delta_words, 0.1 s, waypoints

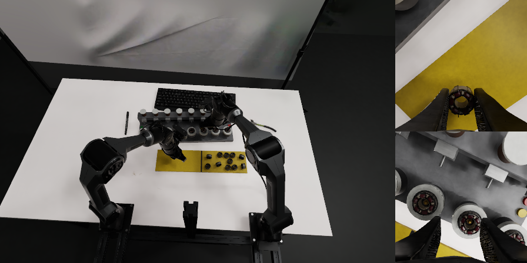R 92 872 540, -8 98 17, 91 0 42, 39. L -91 926 421, 9 99 11, 76 0 -65, 24. Camera 983, 2 86 50, 100 -2 0

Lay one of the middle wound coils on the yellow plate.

R left 41 down 2 near 3 tipaway 1 ccw 4 tipleft 1 close 1 L left 3 down 10 near 36 tipaway 2 cw 2 tipright 1 close 12
